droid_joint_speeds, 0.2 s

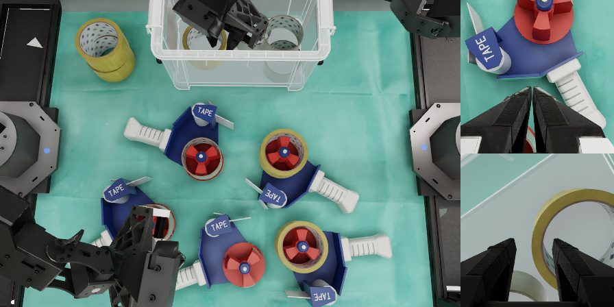R joints -31 42 -27 22 76 -91, 207 29 71, -31 20 -93, 57 82 -2, 26. L joints -36 -2 28 29 35 -47, -205 88 148, -8 -58 -81, -99 15 0, 0. Camera -133 3 687, 19 1 -98, 1 -100 -1

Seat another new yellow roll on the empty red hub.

[0.00, 0.09, 0.16, 0.03, -0.23, -0.10, 0.60, 0.00, 0.00, 0.00, 0.00, 0.00, 0.00, 1.00]
